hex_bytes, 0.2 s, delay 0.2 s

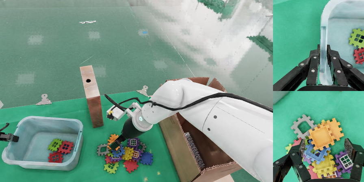R -17 685 288, -35 93 10, 57 13 81, 77. L -408 637 255, 7 95 31, 100 -7 -3, 13. Camera 745, 8 77 64, 100 -10 0

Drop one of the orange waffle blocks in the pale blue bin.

8057FE87D82D8217AA3B1800800800800800800F7E
